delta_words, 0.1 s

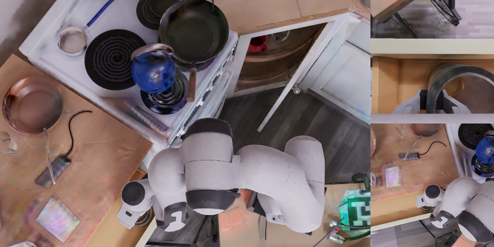R -144 1619 133, 2 100 -1, -54 1 -84, 13. Camera 1569, 0 97 25, 100 0 0

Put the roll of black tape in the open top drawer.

R left 8 down 15 away 2 tipleft 1 close 12
